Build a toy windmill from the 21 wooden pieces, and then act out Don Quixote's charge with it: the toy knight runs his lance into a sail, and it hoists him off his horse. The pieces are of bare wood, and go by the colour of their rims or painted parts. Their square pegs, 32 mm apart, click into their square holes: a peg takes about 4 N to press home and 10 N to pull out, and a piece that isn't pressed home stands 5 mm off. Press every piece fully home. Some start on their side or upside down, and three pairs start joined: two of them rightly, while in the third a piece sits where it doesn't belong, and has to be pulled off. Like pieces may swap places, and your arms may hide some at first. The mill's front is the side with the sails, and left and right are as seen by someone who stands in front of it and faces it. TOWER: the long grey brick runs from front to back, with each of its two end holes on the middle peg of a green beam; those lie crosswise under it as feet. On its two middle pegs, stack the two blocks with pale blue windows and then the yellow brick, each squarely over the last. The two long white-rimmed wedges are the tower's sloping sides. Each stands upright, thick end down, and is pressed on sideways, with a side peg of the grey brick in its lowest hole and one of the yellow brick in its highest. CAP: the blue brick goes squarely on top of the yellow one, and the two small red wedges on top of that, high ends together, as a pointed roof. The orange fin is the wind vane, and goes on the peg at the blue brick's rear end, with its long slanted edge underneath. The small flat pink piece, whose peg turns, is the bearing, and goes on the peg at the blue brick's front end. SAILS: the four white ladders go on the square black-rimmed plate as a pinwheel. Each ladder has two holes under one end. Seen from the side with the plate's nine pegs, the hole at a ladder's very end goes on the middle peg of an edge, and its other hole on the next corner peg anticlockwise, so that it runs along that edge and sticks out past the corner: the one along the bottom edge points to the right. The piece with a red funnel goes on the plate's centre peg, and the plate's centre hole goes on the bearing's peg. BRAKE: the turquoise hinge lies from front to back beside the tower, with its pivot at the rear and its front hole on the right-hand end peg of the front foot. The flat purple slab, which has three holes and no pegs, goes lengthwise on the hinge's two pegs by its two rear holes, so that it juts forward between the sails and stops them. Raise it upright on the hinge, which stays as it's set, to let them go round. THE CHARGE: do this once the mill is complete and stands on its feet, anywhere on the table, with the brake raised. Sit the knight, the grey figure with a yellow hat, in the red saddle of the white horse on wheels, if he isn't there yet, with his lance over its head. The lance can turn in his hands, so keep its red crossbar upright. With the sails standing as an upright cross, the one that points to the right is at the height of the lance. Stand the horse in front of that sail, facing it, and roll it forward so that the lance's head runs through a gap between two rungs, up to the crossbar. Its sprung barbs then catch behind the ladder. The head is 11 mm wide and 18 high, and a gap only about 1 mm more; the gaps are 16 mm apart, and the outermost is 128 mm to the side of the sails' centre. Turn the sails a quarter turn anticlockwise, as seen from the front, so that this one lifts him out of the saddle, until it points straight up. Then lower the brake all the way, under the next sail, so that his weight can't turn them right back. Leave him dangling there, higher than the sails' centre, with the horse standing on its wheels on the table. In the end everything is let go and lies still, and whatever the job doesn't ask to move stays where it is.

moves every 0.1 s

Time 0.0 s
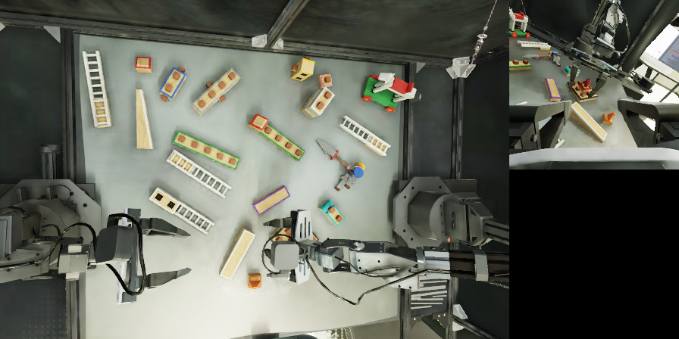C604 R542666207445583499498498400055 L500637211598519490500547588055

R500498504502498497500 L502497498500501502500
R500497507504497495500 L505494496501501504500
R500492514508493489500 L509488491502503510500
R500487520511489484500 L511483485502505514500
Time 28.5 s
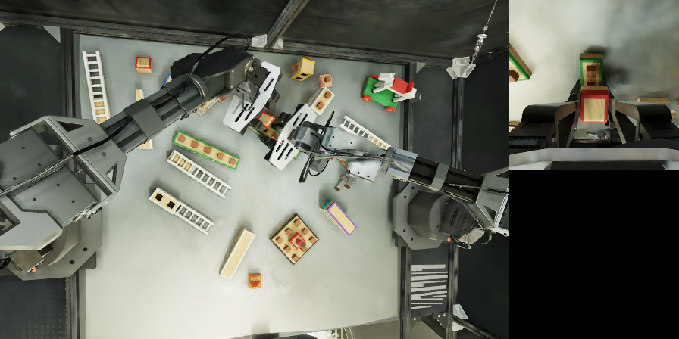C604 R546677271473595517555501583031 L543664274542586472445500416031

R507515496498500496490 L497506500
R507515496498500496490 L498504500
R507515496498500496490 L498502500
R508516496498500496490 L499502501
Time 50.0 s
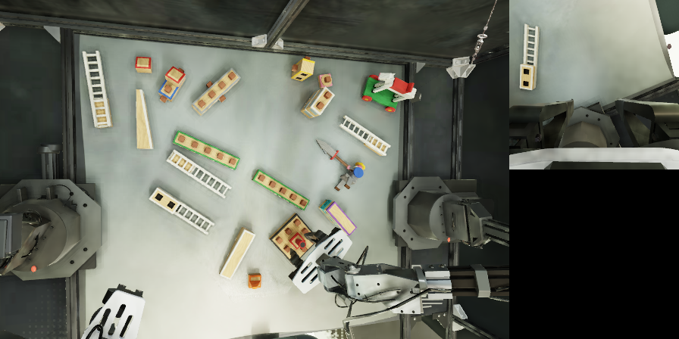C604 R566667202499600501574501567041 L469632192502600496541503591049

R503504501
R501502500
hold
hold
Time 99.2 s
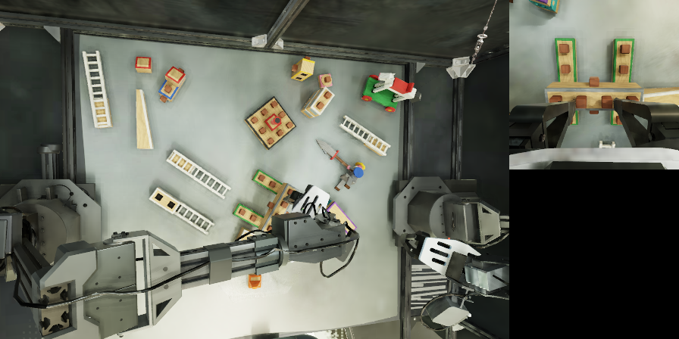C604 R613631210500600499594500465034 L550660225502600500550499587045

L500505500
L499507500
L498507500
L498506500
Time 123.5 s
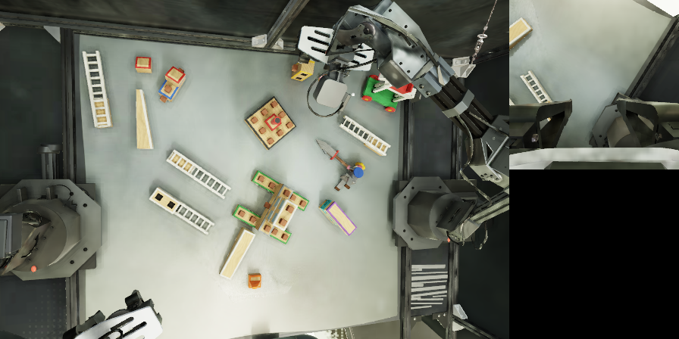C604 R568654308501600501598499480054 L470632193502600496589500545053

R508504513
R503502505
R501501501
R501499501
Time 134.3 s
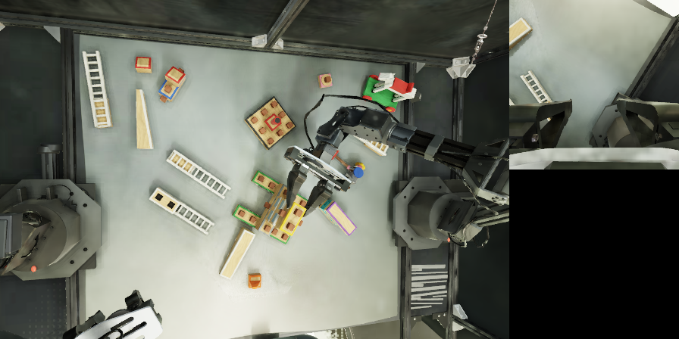C604 R552641226450498414414500550031 L470632193502600496589500545053

R500504500
R500503501
R500504500500501498490
R500505500
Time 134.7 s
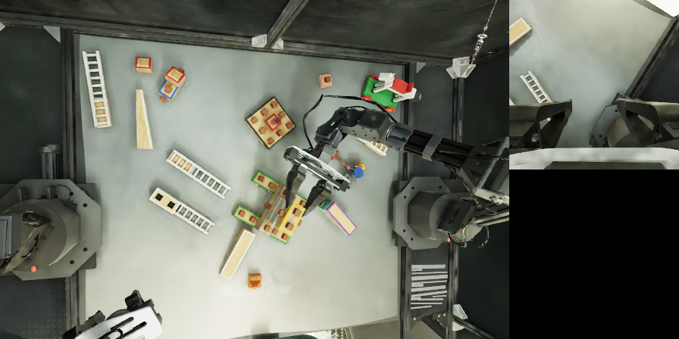C604 R552642226450498414414500550031 L470632193502600496589500545053

R500505500
R501507500
R501508500499500497490
R501509500
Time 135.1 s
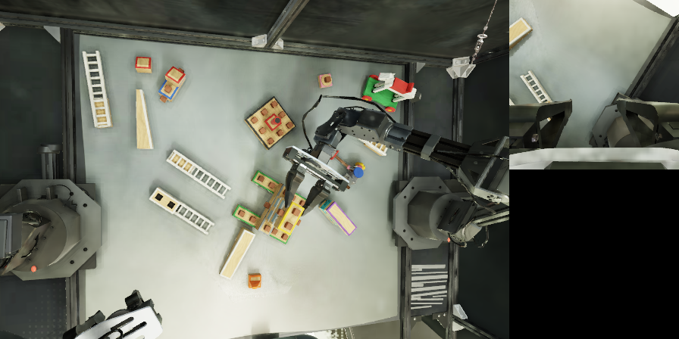C604 R552643226449498414414501551031 L470632193502600496589500545053

R501511499500500497490
R501512500501500497490
R502514499501500496490
R502516499501501496490
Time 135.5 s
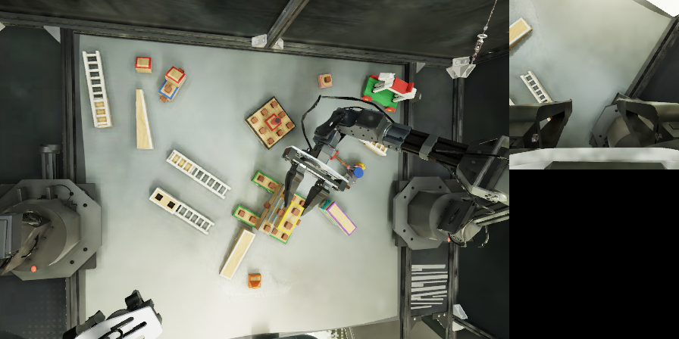C604 R551643226449497414414502551031 L470632193502600496589500545053

R502517499501501496490
R502518499501501495490
R502519499502500495490
R503520500501501494490
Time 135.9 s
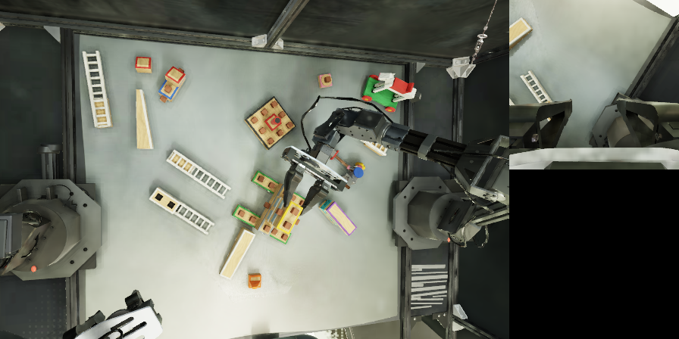C604 R551644226449497414414501551031 L470632193502600496589500545053

R500500500500500500490
R500500500
R500503500
R500503500
R500503500500500499519
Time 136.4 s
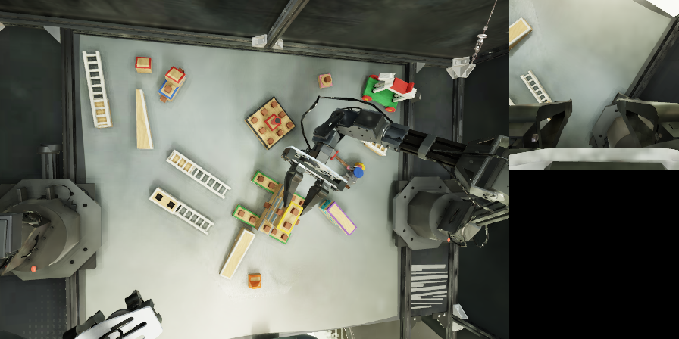C604 R551644226449497414414501551032 L470632193502600496589500545053

R500503500500500498519
R500503500500500499517
hold
hold
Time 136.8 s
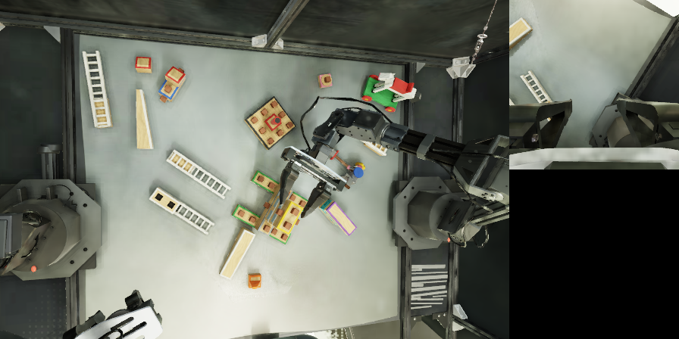C604 R551645226449498414414501551049 L470632193502600496589500545053

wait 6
R501500502 L505502506501500500500
R502500504 L509504512503500499500
R505500508 L518508527507500497500
R507500512 L524512538511501496500
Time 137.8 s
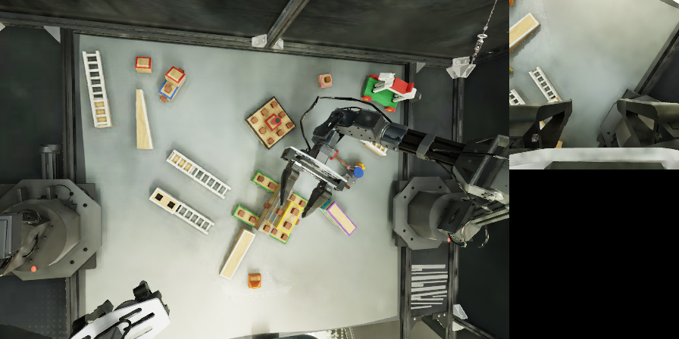C604 R552645226450498413413501550049 L473633197504600499590497544053

R510494518 L526519553515502497500
R512489521501499500500 L526523563518503498500
R517475512505494501500 L519527570519504501500
R521462504509489503500 L514529572519506503500
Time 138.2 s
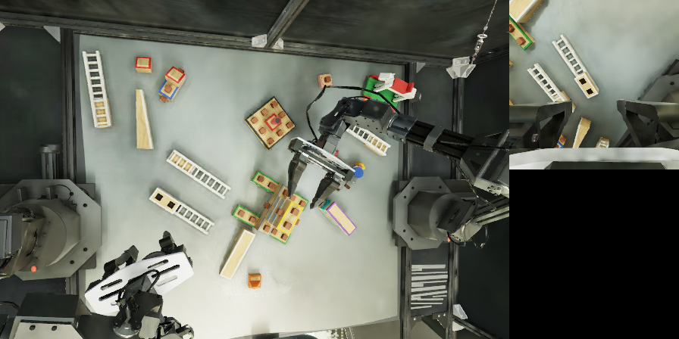C604 R556643231453499412412502547049 L482640217507598518591486539053

R529453483517481504500 L505532572518508505500
R535451468522476504500 L499533572518509507500
R543459453529471505500 L490535570516510509500
R549468442534467505500 L485536568515512511500
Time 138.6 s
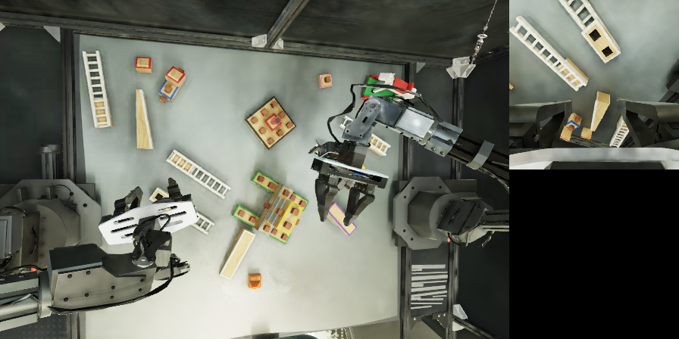C604 R569627220482525405402489516049 L483653245503592540596487524053

R556481444538464507500 L481535558511512512500
R561489449541464509500 L479532549509511512500
R565497462544464512500 L482525533505508509500
R566503473545464515500 L486519522503506507500
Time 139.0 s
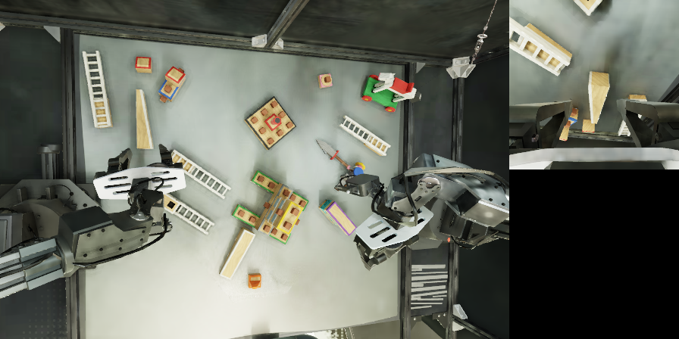C604 R590622203515568429408483464049 L477663261497587549599496513053

R561510491545465519500 L491511511501504504500
R556515504545465522500 L494505504501502502500
R543519515539470523500 L495502501
R532521521534473522500 L496501500
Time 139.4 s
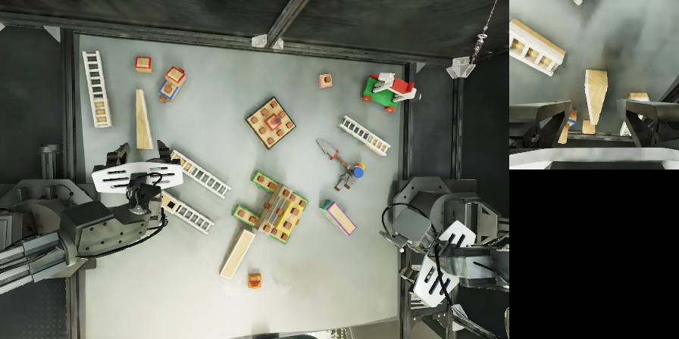C604 R609626203511597478435490424049 L477664263497587549599498510053

R518521520524481517500 L495502500
R510519516516486512500 L496501500
R504514510509493505500 L497501500
R501509506504497502500
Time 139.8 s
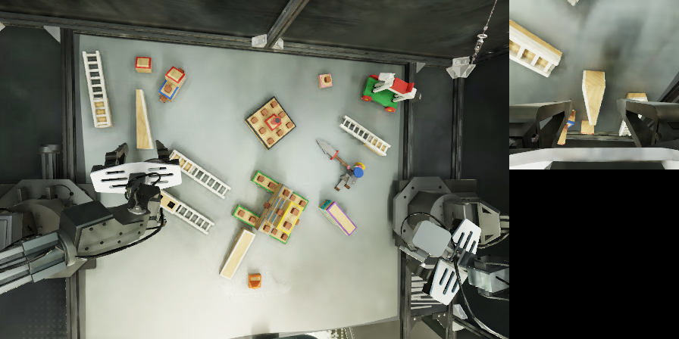C604 R613630207499600496448496415049 L476665262496587549600499510053

R500506503
R500505502
R499505502
R499505502
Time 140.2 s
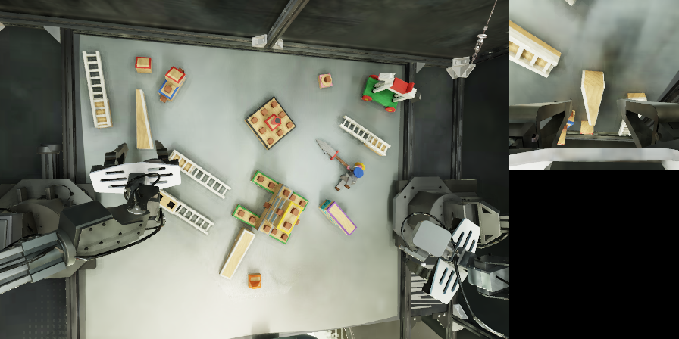C604 R613630207498600496448496414049 L476665262496587550600499510053

R499504502
R499502501
hold
hold
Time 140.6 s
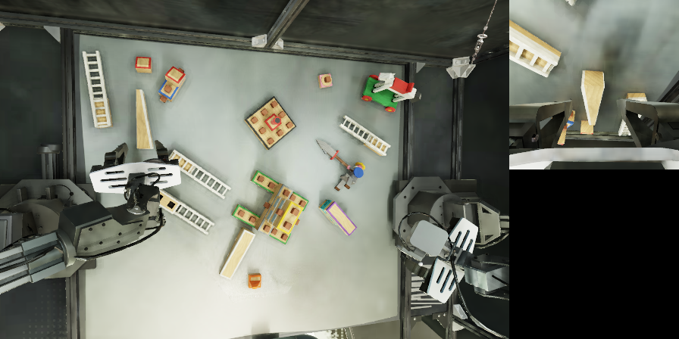C604 R612631207499600497449497414049 L476665262496587550600499510053

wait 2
L500502501
L500504502
L500508505
L499512508
L499516510
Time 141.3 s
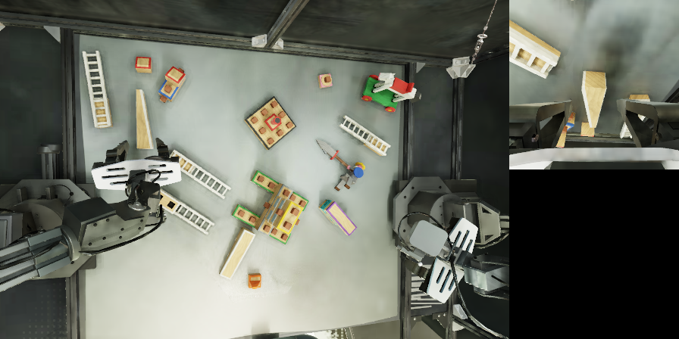C604 R612631207499600497449497414049 L476667264497587550600498510053

L498517510
L498517509
L498516508
L499513507
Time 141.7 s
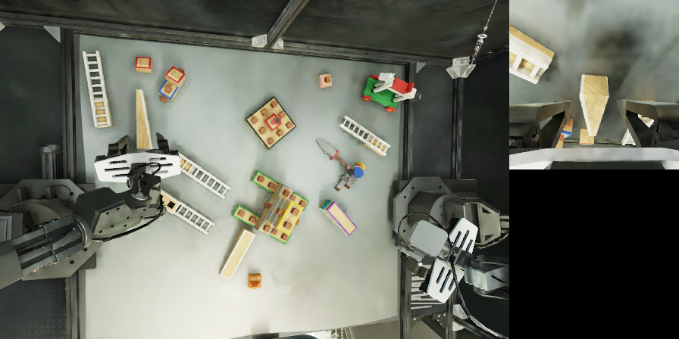C604 R612631207499600497449497414049 L476673267496587550600498510053

L498511506
L498508504
L498507502
L499504501
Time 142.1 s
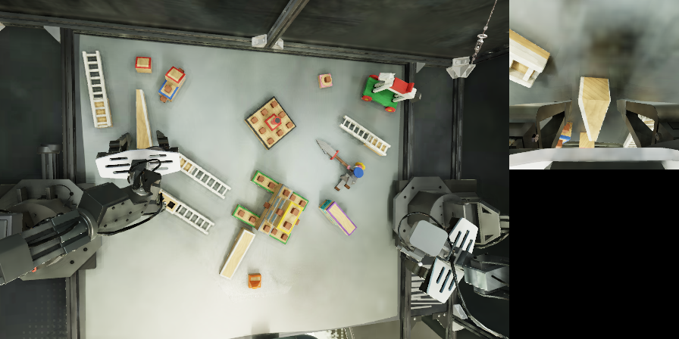C604 R612631207499600497449497414049 L475675269497587550600498510053

L499503501
L498502500
L498501501
L499501501
L498501500
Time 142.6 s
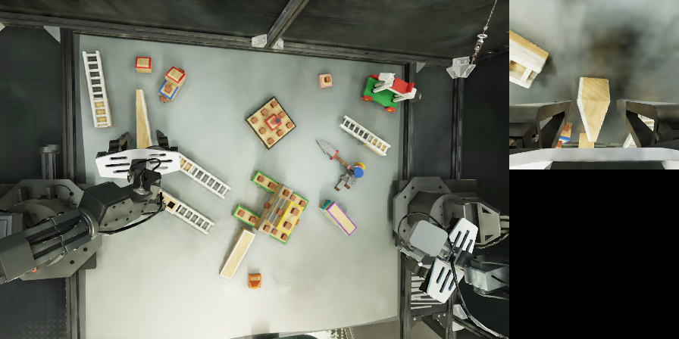C604 R612631207499600497449497414049 L475675269496587550600499510053

hold
hold
hold
L500501500500501501460
L500501500500500500460
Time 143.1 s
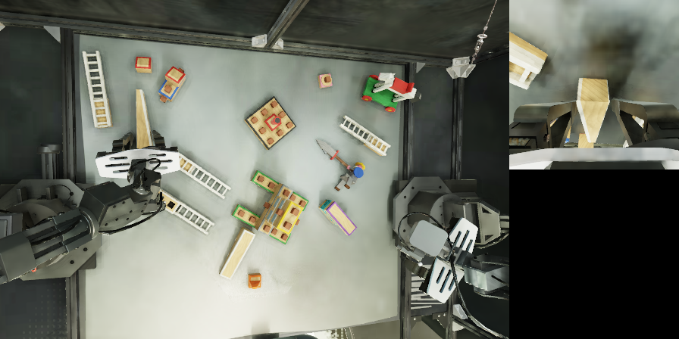C604 R612631207499600497449497414049 L475675269496587550600499510034

L500500500500500500460
L500500500500500500472
L500500500500500500472
L500500500500500500472
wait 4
R494497500500505501500 L500499500
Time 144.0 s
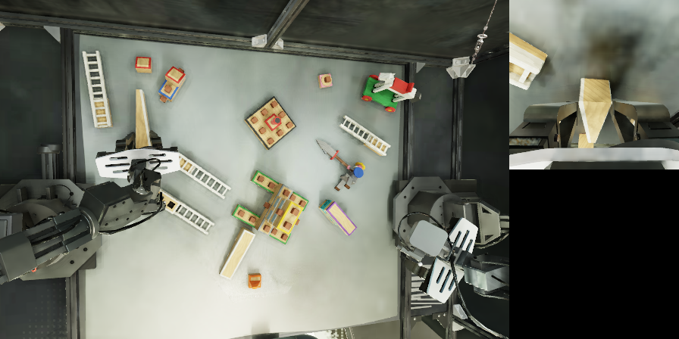C604 R612631207499600497448497414049 L475675269496587550600499510028

R488493499499510504500 L500497500
R472485499497522508500 L501493501
R460480499494531512500 L501490501
R447474501490541516500 L506480503501501498490
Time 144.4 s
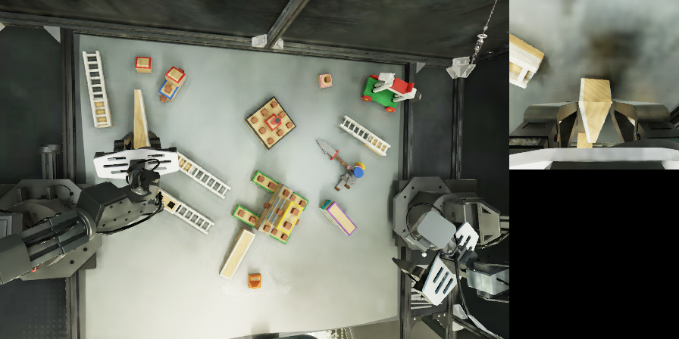C604 R603627207487599494426487434049 L474674269495587549600500509028

R440472503488546518500 L512470506503501497490
R435472507484549518500 L524459507503504494490
R434473508482549519500 L534452506503507491490
R433476513479548519500 L548450500503512485490
